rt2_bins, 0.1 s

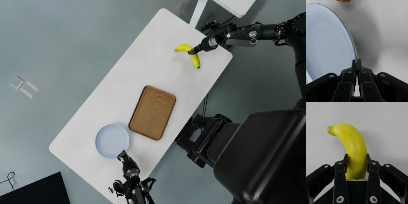R 450 -342 77, 42 15 -90, -23 -94 -26, 39. L 383 383 64, 58 -6 -81, -81 9 -58, 5. Camera 375 137 909, 7 -10 -99, -78 -63 1

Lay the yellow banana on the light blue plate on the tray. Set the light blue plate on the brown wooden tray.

0 127 139 128 130 128 128 255 127 118 128 129 128 116 255
